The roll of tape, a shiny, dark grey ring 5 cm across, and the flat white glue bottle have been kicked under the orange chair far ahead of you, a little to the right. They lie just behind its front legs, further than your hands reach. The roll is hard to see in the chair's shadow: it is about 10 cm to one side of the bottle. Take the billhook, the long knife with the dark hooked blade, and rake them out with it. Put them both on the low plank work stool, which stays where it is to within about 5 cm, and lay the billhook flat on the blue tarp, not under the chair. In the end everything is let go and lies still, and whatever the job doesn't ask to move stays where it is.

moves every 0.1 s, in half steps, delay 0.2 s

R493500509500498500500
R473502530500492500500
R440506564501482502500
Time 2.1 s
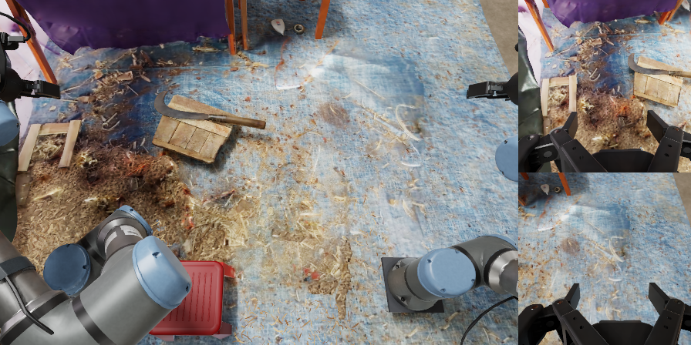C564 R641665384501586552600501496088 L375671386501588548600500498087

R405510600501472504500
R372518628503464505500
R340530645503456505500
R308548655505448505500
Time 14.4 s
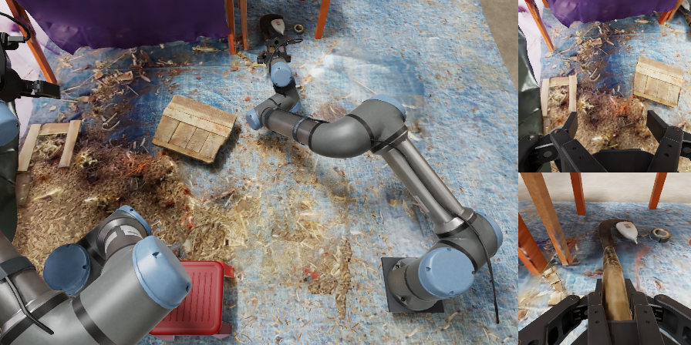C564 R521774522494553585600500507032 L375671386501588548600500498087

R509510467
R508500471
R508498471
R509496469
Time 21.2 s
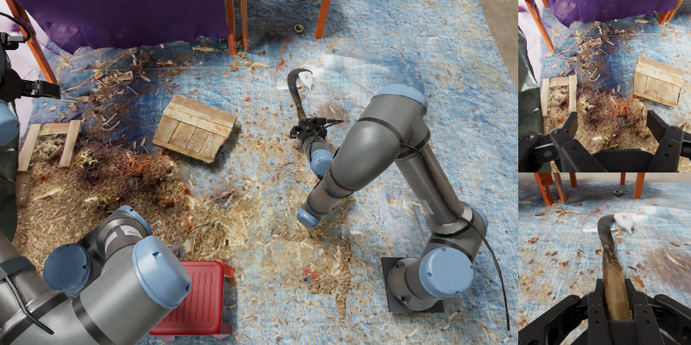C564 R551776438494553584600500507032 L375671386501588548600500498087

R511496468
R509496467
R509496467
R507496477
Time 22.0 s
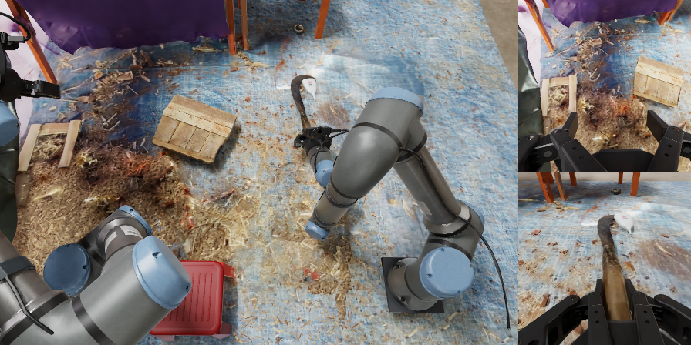C564 R555776427494553584600500507032 L375671386501588548600500498087

R508496473
R502476499
R497456524
R493434552
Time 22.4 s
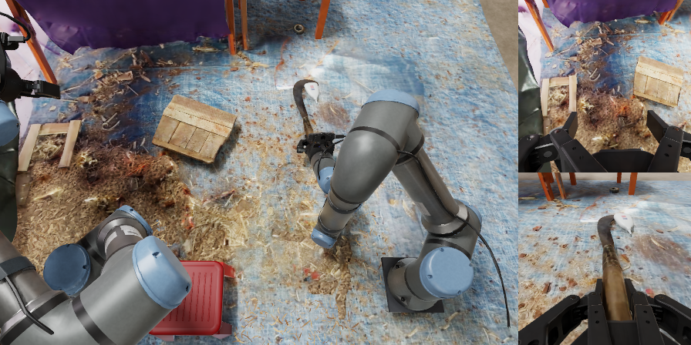C564 R556776423494553584600500507032 L375671386501588548600500498087

R488428563
R483428574
R478432577
R481446567
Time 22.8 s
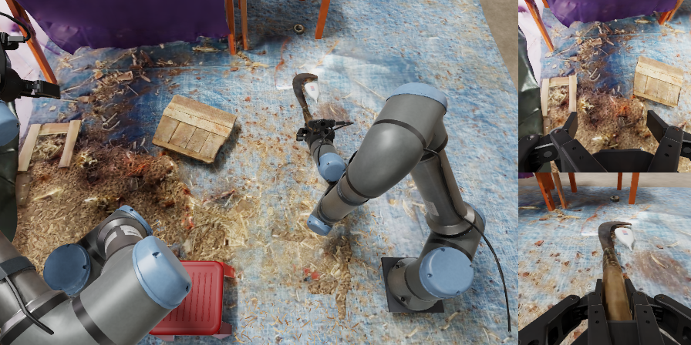C564 R554764433494553584600500507032 L375671386501588548600500498087

R482454555
R492474529
R496486513
hold
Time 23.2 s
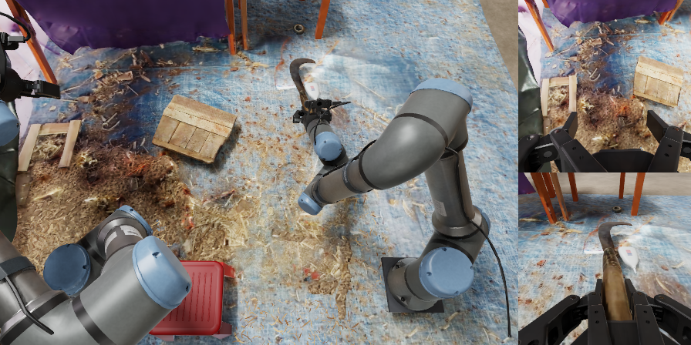C564 R551756444494553584600500507032 L375671386501588548600500498087

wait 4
R496498505
R486500521
R472504546500504500490
R458512573500506500490
R448516593500510500490
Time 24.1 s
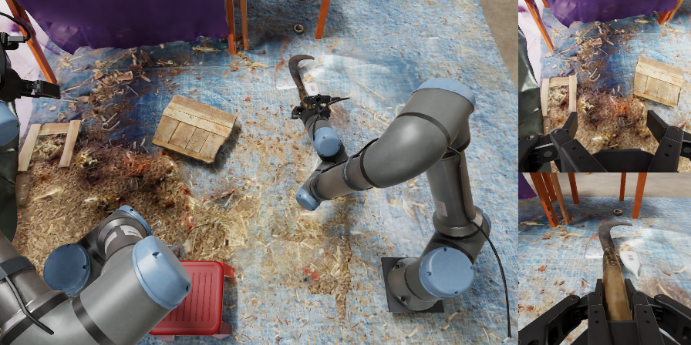C564 R549756447494553585600500507032 L375671386501588548600500498087

R443516611500510500490
R442516623501512498490
R445514634501512498490
R450514640501514498490
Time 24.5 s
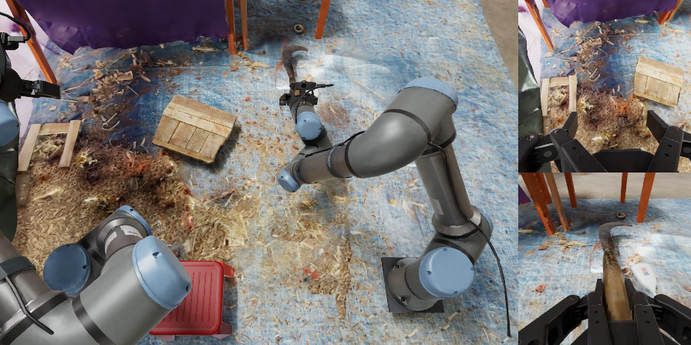C564 R539758466499553585600500501032 L375671386501588548600500498087

R458512640500514500490
R467510636500514500490
R476508628500514500490
R485504618500512500490
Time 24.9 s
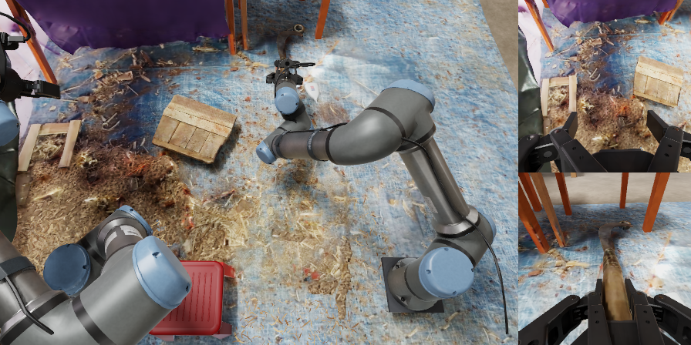C564 R530759491506552585600500493032 L375671386501588548600500498087

R493506604500512500490
R501504590500510500490
R504504572500508500490
R506502552500506500490
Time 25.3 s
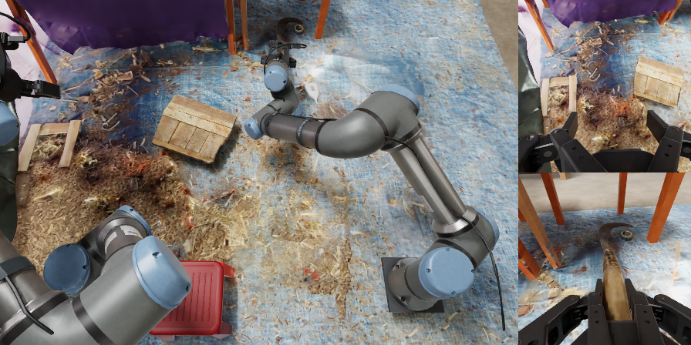C564 R528759509512552584599500486032 L375671386501588548600500498087

R504504530
R501504513
R501506502
R500506500
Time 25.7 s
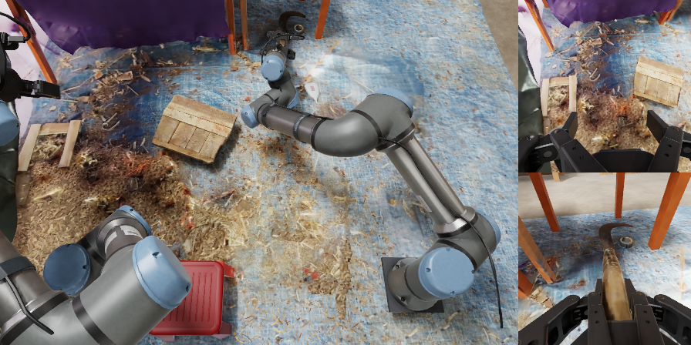C564 R529759518515552584598501483032 L375671386501588548600500498087

R500506500
R500506500
R500506500
hold
hold
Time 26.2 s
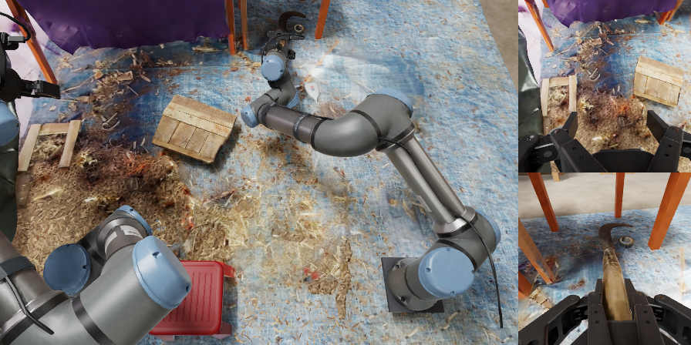C564 R529759518515552584598500483032 L375671386501588548600500498087

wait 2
R500512500
R502524501
R502532501
R501530502
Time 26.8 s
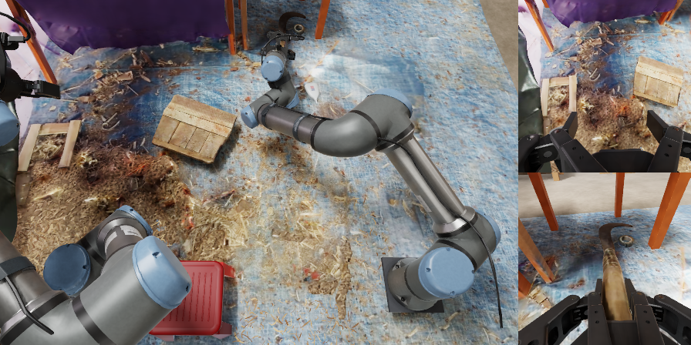C564 R529762518515552584598500483032 L375671386501588548600500498087

R501528502
R501530502
R502532501
R500532500
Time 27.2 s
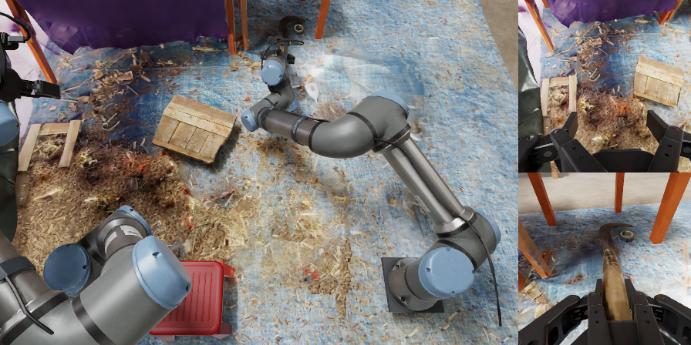C564 R530767518515552584598500482032 L375671386501588548600500498087

R502530494
R501528490
R502532484
R501526488
